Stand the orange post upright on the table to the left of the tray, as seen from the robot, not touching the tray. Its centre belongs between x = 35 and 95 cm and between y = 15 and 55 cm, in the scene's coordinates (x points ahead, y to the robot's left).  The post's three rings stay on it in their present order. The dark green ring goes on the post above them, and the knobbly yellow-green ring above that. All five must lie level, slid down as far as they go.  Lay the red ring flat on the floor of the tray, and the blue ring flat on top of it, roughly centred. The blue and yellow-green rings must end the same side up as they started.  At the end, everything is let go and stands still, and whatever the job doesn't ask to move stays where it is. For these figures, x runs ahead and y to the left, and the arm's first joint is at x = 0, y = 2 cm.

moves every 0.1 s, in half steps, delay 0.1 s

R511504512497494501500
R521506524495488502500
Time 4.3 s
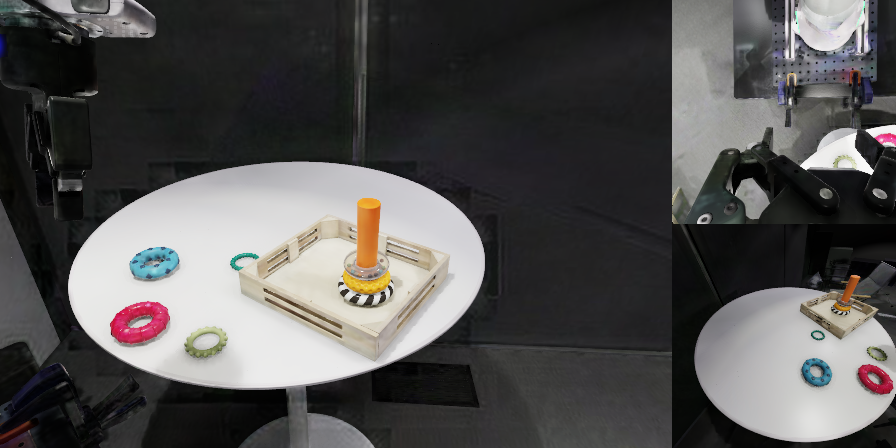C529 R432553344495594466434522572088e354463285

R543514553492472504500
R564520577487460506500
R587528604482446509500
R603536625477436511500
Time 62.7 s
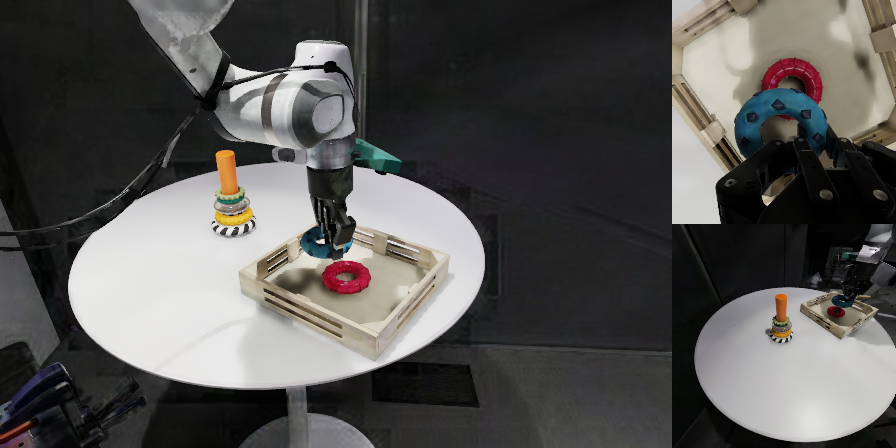C529 R501611418504600500542498409023e437485336

R535562502499496508490
R512556502499496508490
R501542503498496506490e528538497
R501524504501494504490e522526493
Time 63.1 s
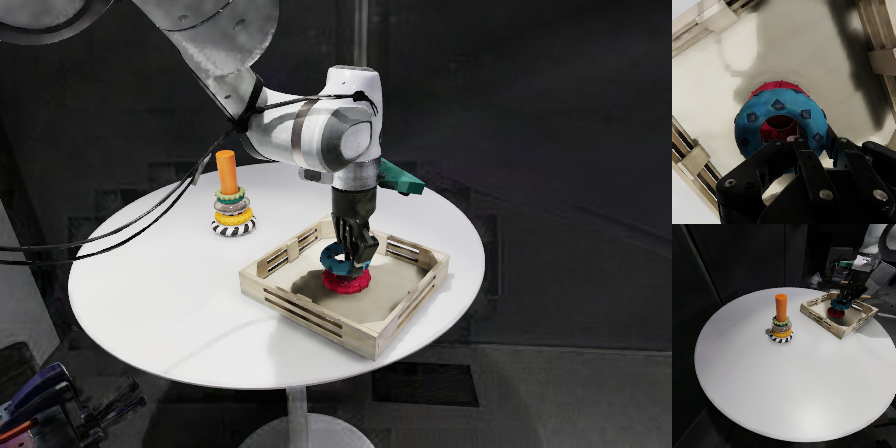C529 R507620417501600500542499409023e443493337

R498514506
R497508503
R497506501
R497502501
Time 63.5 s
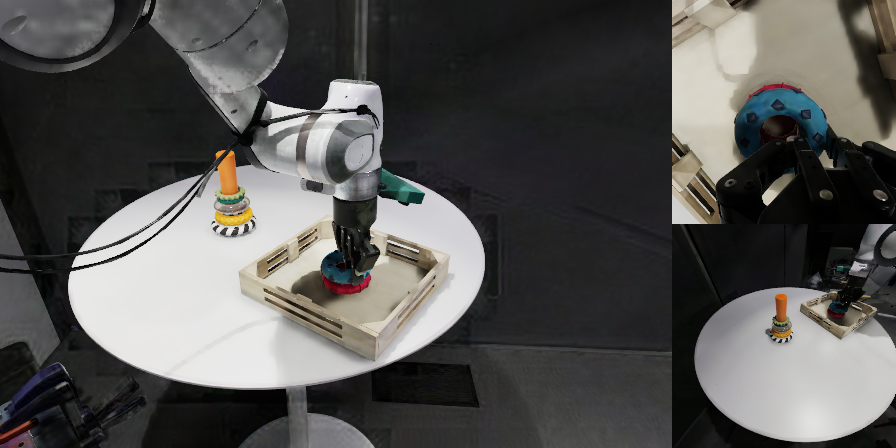C529 R508624417501600499543498410023e445496338

R496500501
R496498501
R496498501
R494498500
R494498500
R494498500
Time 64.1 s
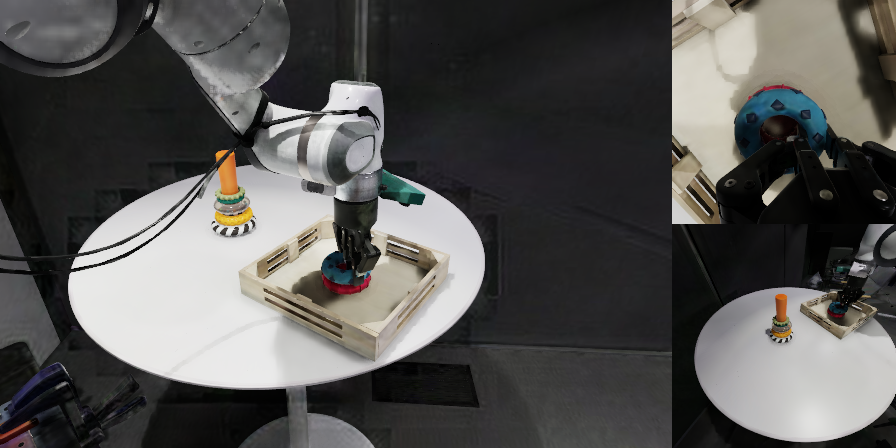C529 R508624418501600499543499410023e446496338

R496498501
R496498499
R496498499
R496498499
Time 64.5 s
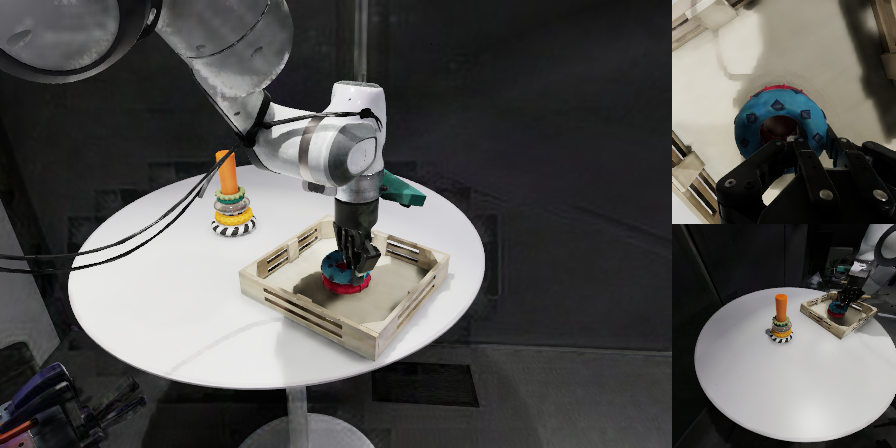C529 R508624418500600501543501410023e446497337

R497498497
R497498497
R498498495
R498498495
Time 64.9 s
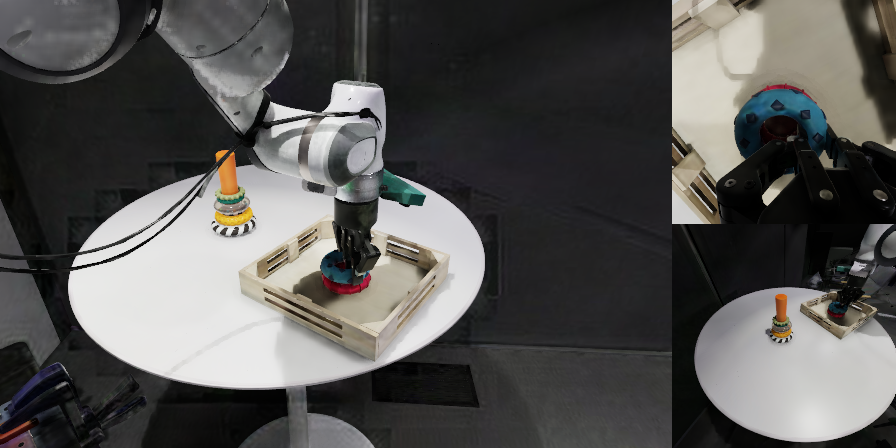C529 R507624418500600501544501410023e446497337

R498498495498500499528
R497498497498500499528
R497498497498500499528
R499496497498500499518
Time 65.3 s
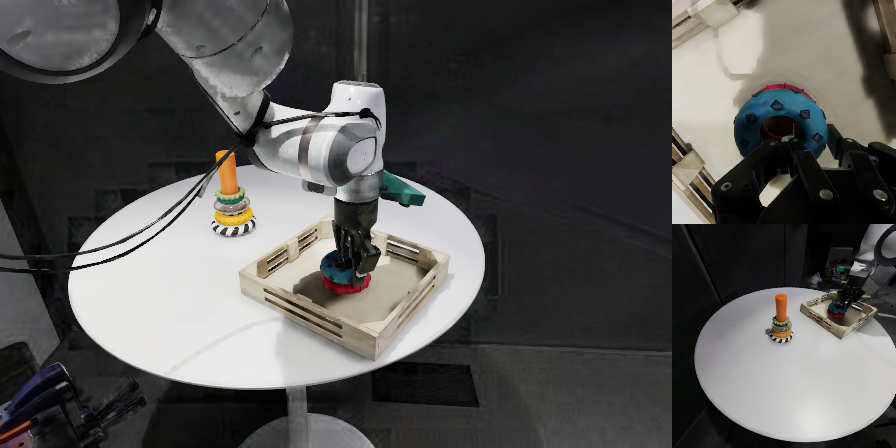C529 R507624418499600500544501410037e446497337

R499484497498500499509
R498470499
R500454500
R501440498e490472480
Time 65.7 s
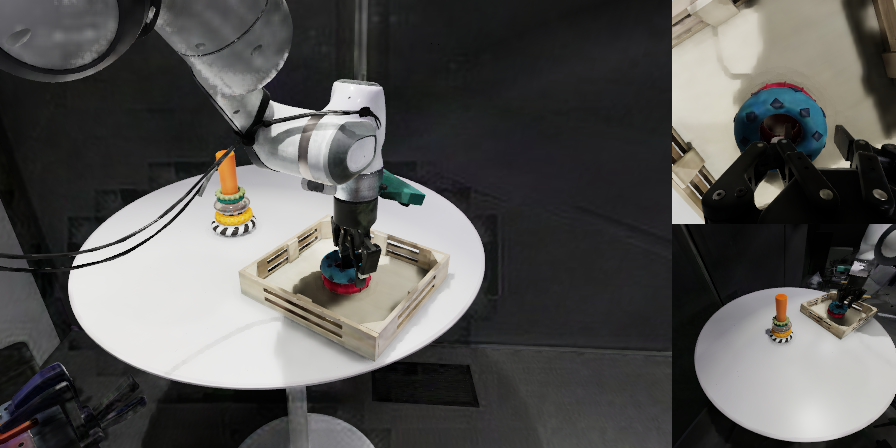C529 R507623418499600500544500410051e446496336

R501422498e486462474
R502410494
R503394492
R501382492
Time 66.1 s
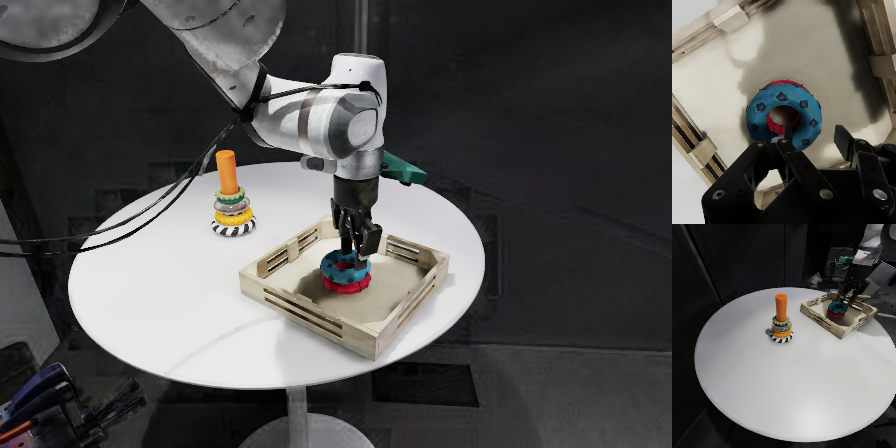C529 R507613418499600500544500410051e444492334

R496386492
R493394495
R491418495
R491440497e486476478
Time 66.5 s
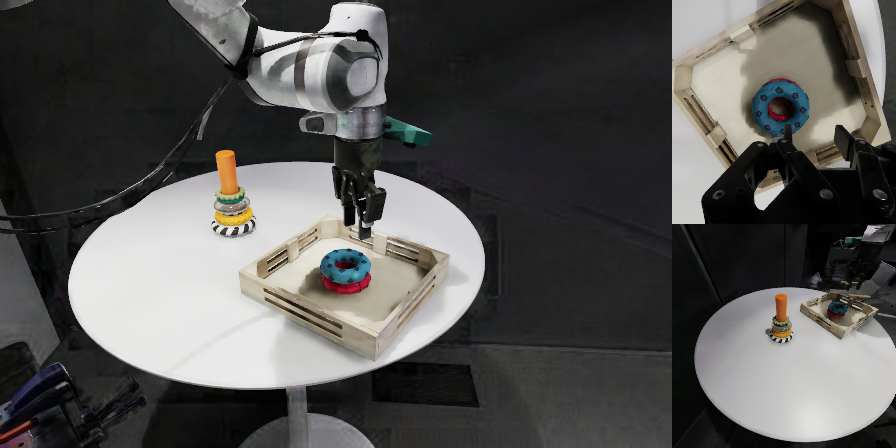C529 R508597418501600498544498410051e440486331

R492466497e496486482
R494484498505502504500
R499494497
hold
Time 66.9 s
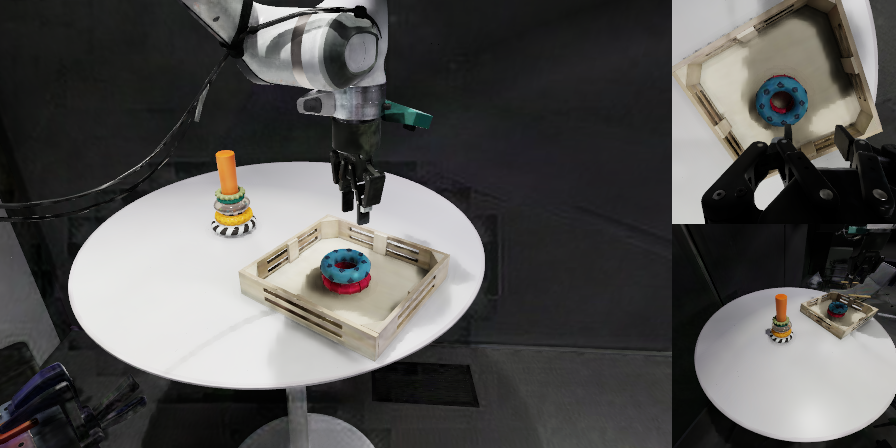C529 R508592418500600499544499410051e439483329

hold
R497496501
hold
hold
